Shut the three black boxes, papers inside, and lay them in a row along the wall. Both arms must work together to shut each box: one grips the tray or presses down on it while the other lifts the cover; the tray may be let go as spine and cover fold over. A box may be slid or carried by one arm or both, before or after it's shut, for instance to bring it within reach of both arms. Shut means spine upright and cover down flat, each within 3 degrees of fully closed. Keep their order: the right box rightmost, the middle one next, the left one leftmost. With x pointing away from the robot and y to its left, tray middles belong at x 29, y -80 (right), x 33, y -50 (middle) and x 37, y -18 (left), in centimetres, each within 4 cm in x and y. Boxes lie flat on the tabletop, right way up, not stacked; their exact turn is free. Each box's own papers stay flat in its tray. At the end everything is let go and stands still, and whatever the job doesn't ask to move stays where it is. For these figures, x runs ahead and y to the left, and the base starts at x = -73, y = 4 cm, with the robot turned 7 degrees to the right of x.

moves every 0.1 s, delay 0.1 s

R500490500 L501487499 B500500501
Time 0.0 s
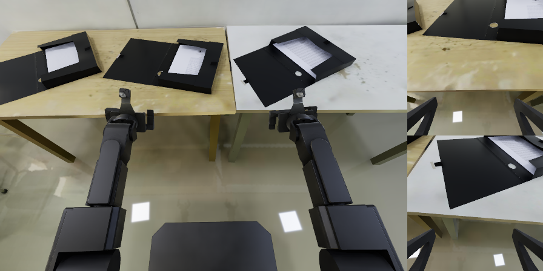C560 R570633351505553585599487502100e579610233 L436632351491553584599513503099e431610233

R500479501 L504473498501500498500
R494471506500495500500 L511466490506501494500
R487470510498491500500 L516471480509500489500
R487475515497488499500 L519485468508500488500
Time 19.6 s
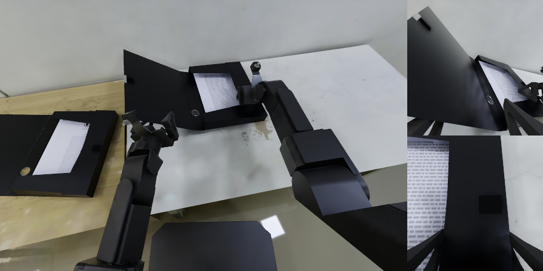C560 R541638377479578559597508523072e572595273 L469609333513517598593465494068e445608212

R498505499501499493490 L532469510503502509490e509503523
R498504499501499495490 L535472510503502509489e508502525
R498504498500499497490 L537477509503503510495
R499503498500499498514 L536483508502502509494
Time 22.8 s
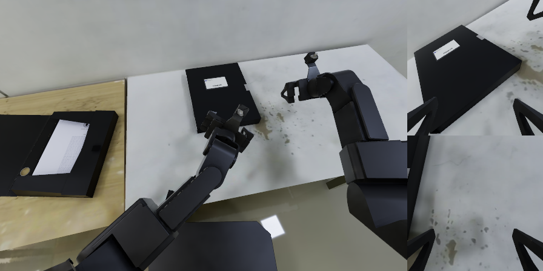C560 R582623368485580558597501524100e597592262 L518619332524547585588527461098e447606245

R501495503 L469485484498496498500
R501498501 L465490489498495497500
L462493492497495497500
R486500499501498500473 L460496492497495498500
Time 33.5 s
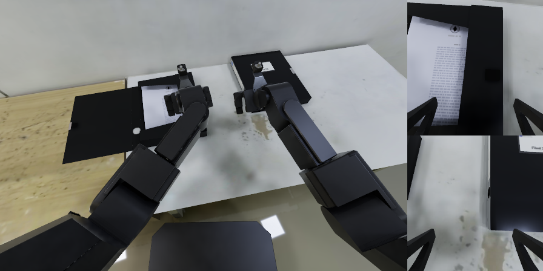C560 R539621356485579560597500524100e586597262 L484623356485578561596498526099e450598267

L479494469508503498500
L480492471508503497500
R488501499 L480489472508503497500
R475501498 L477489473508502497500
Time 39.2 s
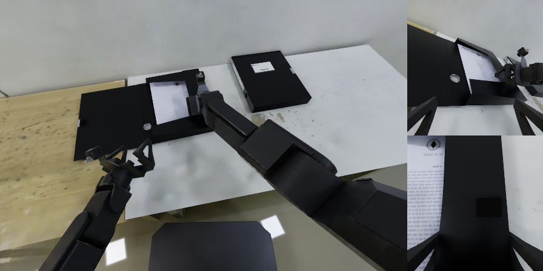C560 R497639368481579558597505525072e556588283 L449620314515518597588452495099e413594198

R530494522500501505490 L486508508
R523494516500502503490e517490509 L488505506
R520495514500502503490e515491508 L489505505
R516495512501499503490 L489503505
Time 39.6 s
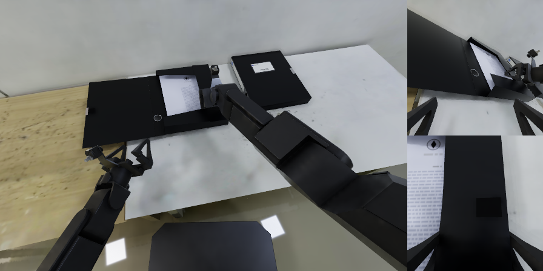C560 R506639374477579557597511524072e563586286 L447622316514518597588452496099e412594199

R516496511500500504490 L489503506
R516495512500501503490 L489503505
R513496510 L491502505
R510496508500502503490 L492502504
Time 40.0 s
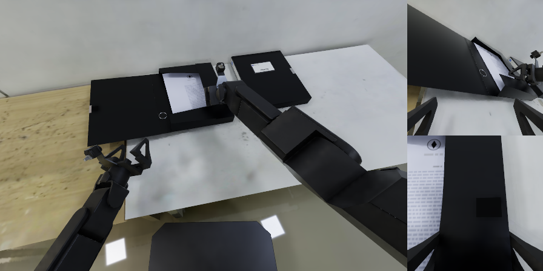C560 R511639377474579556596513526072e566584288 L446623316514518597588452496099e412594200

R508496507500501504490 L491502504
R511496507500501503490 L491502504
R513496508 L491502505
R513496508500502503490 L491501505
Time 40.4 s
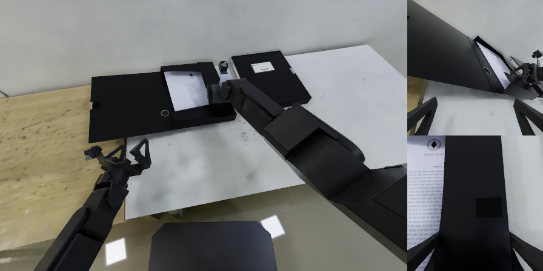C560 R512638378472578555595516526072e567583288 L445624317514518597588452496099e412594200

R511496507500502503490 L491501505
R509497506 L491501504
R506497505 L492501503
R504497504 L493501503
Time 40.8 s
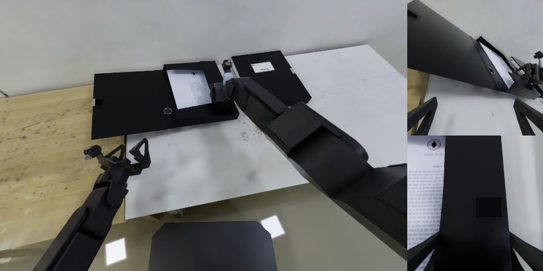C560 R515638379471578555595517526072e568583289 L445624317514518597588452496099e411594201

R503497503 L493501503
R503497503 L494500503
R503497502 L497500501
R503497502
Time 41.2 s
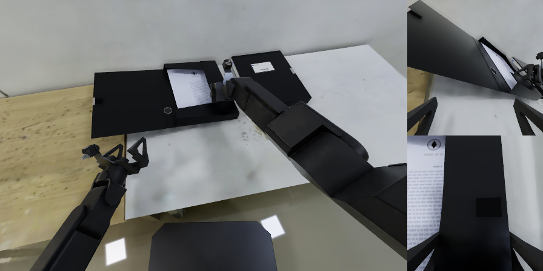C560 R515638379470578555595518525072e569582289 L443624318514518597588452496099e411594201

R502497502
R501497502
R500498501
R499498501
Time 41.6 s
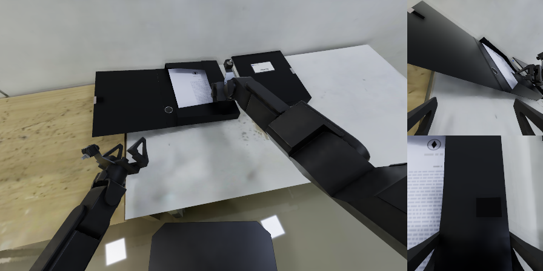C560 R516638380471578555595518525072e569582289 L443624318514518597588452496099e411594201

R500498501
R500498501
hold
R499498501
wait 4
L496502514
L492504527
L489502538502500500500
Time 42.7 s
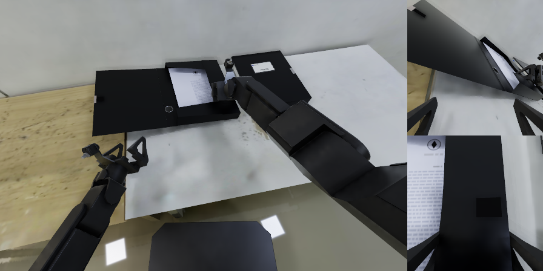C560 R516638380471578555595518525072e569582289 L442625320514518597588452497099e410594203

L491501537502499500500
L496493527501498500500
L504482518
R498501499501500499490 L512471510503501500493
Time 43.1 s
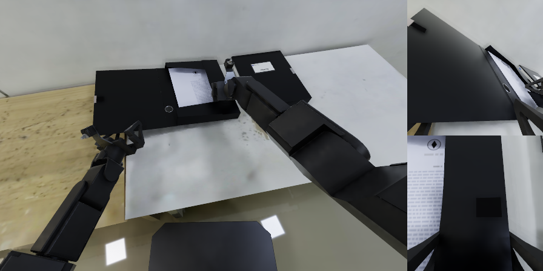C560 R516638380471578555595518524072e569582289 L437623333511517598588453498099e410596214

R498502499501499497490 L517462508506502501493
R496504498501499494490 L522460507505502504483
R496505498502499492490 L524462507504502506487
R494506497502498492490 L532462508504504507480
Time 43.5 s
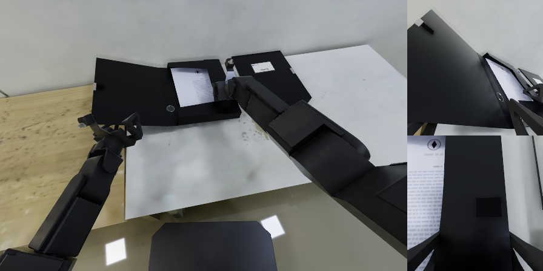C560 R518638381475578557596514523072e569582289 L439614336510516598591458498082e410596216

R490507496501498492490 L535465508504504509487
R489507496501498493490 L538467509504504509482e515509518
R488506496501498493490 L540471509503504509490e518510521
R492507496500498495490 L542475510502503508489
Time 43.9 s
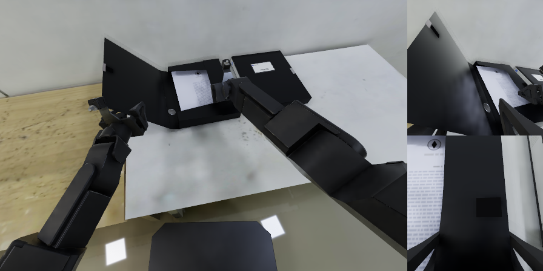C560 R517639381483578560597504524072e567581290 L449603339510517598596473495057e413598222

R493506496499498497490 L543479509502504509495
R495505497499499498514 L544483508502503509494
R494504498500499499509 L543488507501502509500
R494501497500499499527 L543493507500503508500
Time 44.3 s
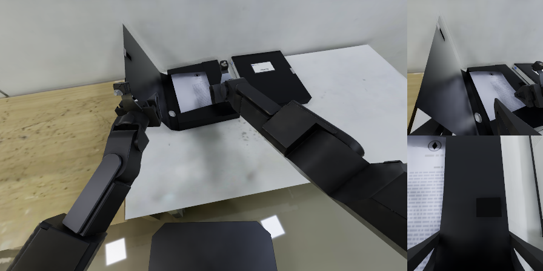C560 R517639381484578560597501524077e566581290 L461598343509518598599489493046e418600232

R495502495499499498519 L540497508498502509500
R497489494499499499511 L535502507497501510500
R497477493 L535504506498502508500
R504470495502498500500 L532506506498502508500
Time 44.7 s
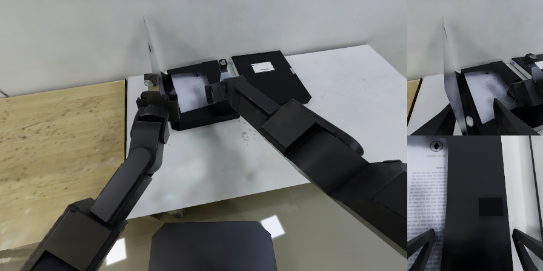C560 R515636380485580558597501524099e567581290 L473597346507522597600503492046e425602241

R520476494 L529507506498501509500
R533489493 L529510507498503508500
R535498491 L529516506497505508500
R535502489 L528520508496508509513
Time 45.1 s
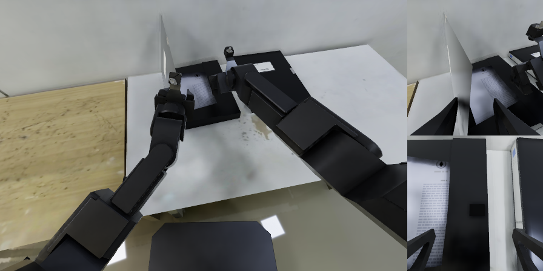C560 R522626380485578560597500525099e575581289 L482600349506526596598515490046e430602247

R537501490 L530522510495510509512
R537498492 L527523512495510509522
R537498491 L526525511495509509515
R536499491 L521529510495509506523e508497513
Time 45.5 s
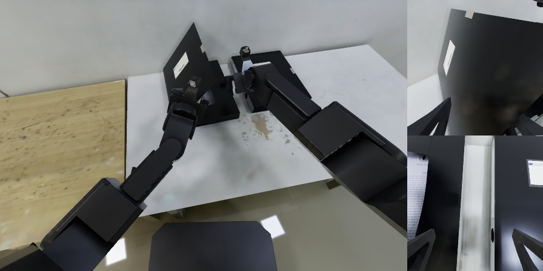C560 R535624378485579560597500525100e585581285 L491609353514534593593527477067e432601253

R536500490 L519530509495510504515
R536500491 L513529506495508503515
R537499491 L511524505497506503508
R537499491 L513521496498505501500
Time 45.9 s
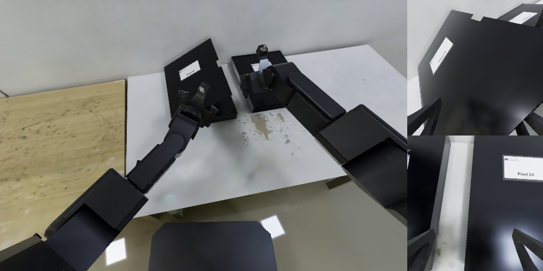C560 R547622376484579560597500526100e595580281 L496620357523540589588530464090e433599257

R537499490 L514522489498504500500
R524502492 L515515477
R511505494 L516511467
R501506495 L511497462498500499500
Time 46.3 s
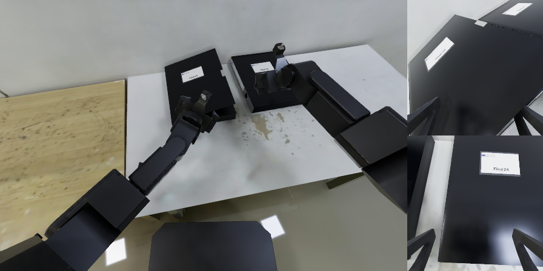C560 R558620375485578560597499525100e602578278 L498627353525542587587531461092e433600256

R500506494 L504479467499499498500
R500506494 L499466472502498497506
R500506495 L492468472501497498506
R502505496 L487475472499496497506
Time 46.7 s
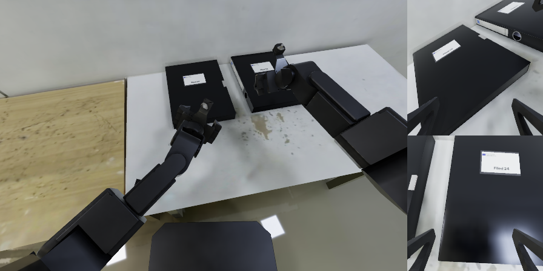C560 R558620374485579560597499525100e602578277 L497622341522545587589528463095e430602248

R502503498 L481477476500495497500
R502501499 L471481486500494497500
R502501499 L466486491499494497500
L463492496498493497500e485497482
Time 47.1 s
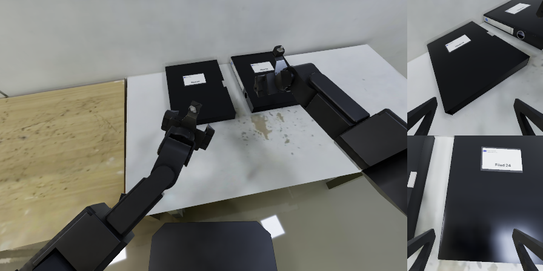C560 R558621374485579559597500525100e602579277 L488616334517547587592524469099e425602240

L463495497498493497500e487497482
L465497497497492497500
L464497497498493498500
L464496498498493497500
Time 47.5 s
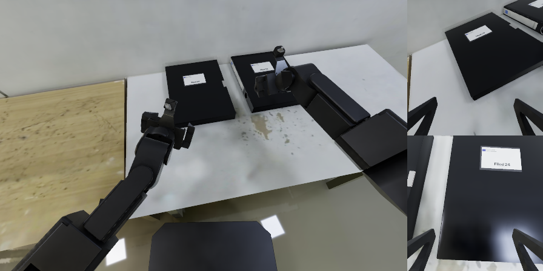C560 R558622374485579559597499525100e602578277 L474616333510550586595520478099e419600234

L463497497498493498500
L464497498498493498500
L464497498498493498500
L464497498498493498500
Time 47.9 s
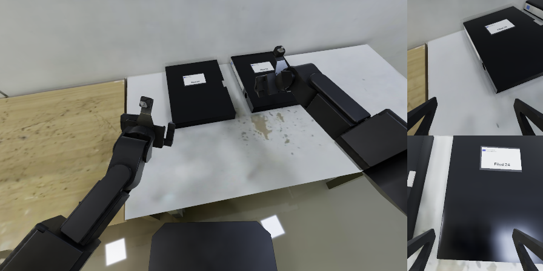C560 R558621374485579559597499525100e602578277 L459616332503553584598516486099e412597230

L463497497498493498500
L463498497497493498500
L464498497497493498500
L464497498498493498500
